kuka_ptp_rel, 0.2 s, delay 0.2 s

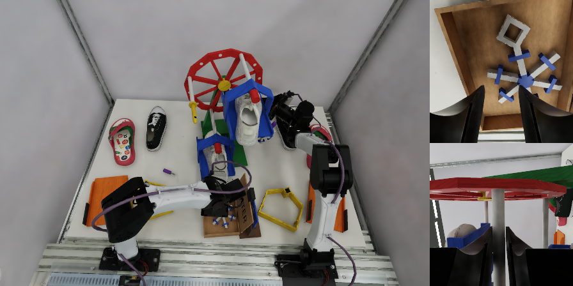R joints 2 127 86 52 -50 106, 550 -129 251, 59 80 12, -4 17 -98, 14. L joints -63 103 67 -46 -17 -61, 170 20 39, 32 0 -95, -1 -100 0, 41. Camera -127 33 931, 57 0 -82, 3 -100 3

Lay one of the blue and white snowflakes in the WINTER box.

R: PTP_REL {A1 0.05, A2 -0.31, A3 -0.58, A4 -0.49, A5 0.83, A6 -0.15}
R: GRIP(0.0)
L: PTP_REL {A1 1.56, A2 -2.94, A3 -3.02, A4 0.67, A5 0.27, A6 1.45}
L: GRIP(40.0)
